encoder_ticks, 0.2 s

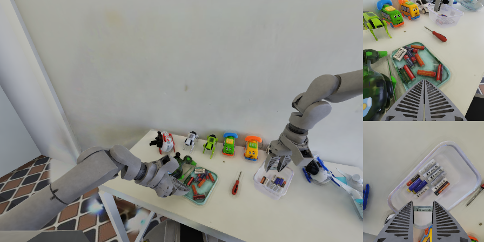R joints 41 -58 -153 -91 -44 46 22, 253 -386 49, 17 1 -98, 0 100 1, 47. L joints 77 48 26 -131 -17 59 -42, 171 15 19, 25 -63 -74, -93 -36 -1, 0. Base. Camera -240 25 566, 89 1 -46, 0 -100 -2
2514,1386,312,1008,1542,2573,2299,47,2923,2589,2339,554,1858,2714,1566,0,0,0,2048

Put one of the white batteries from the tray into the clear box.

2487,1392,314,1013,1537,2551,2291,40,2923,2589,2339,554,1858,2714,1566,0,0,0,2048
